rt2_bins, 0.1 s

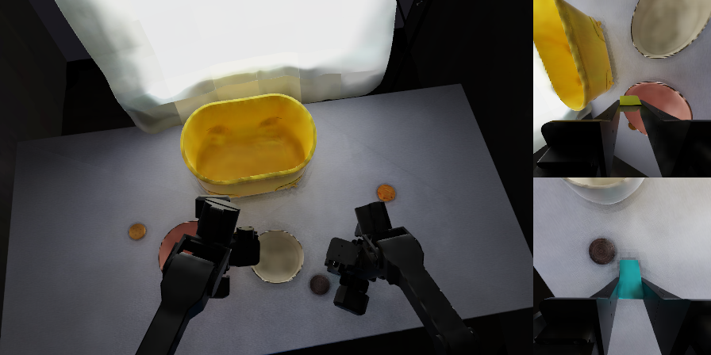R 334 -181 37, 11 21 -97, 89 -46 0, 26. L 409 89 156, 51 -5 -86, -85 12 -52, 24. Camera 149 20 996, 41 -5 -91, -12 -99 0

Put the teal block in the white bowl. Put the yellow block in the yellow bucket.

0 130 135 146 128 128 124 193 142 131 136 114 118 149 197
